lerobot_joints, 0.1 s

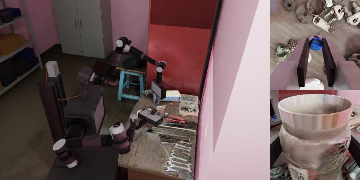R joints 24 81 -21 -105 8 30 111, 577 88 100, 51 83 -21, 85 -53 0, 59. L joints -67 86 74 -90 12 -69 131, 562 236 83, 0 2 -100, 52 -85 -1, 12. Torso joints 227. Base. Camera 532 -1169 1146, -9 82 -56, 99 11 0
{"right_j1.pos": 23.9, "right_j2.pos": 80.8, "right_j3.pos": -20.5, "right_j4.pos": -105.2, "right_j5.pos": 8.2, "right_j6.pos": 29.7, "right_j7.pos": 110.7, "right_grip.pos": 72, "left_j1.pos": -66.7, "left_j2.pos": 86.1, "left_j3.pos": 73.8, "left_j4.pos": -89.7, "left_j5.pos": 11.6, "left_j6.pos": -69.1, "left_j7.pos": 131.0, "left_grip.pos": 15, "t1.pos": 227.1, "forward.pos": 0.0, "left.pos": 0.0, "turn_left.pos": 0.0}

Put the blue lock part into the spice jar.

{"right_j1.pos": 23.8, "right_j2.pos": 81.0, "right_j3.pos": -20.3, "right_j4.pos": -105.4, "right_j5.pos": 8.0, "right_j6.pos": 30.1, "right_j7.pos": 110.7, "right_grip.pos": 21, "left_j1.pos": -64.5, "left_j2.pos": 89.2, "left_j3.pos": 69.7, "left_j4.pos": -79.7, "left_j5.pos": 11.2, "left_j6.pos": -76.8, "left_j7.pos": 126.3, "left_grip.pos": 0, "t1.pos": 227.1, "forward.pos": 0.0, "left.pos": 0.0, "turn_left.pos": 0.0}
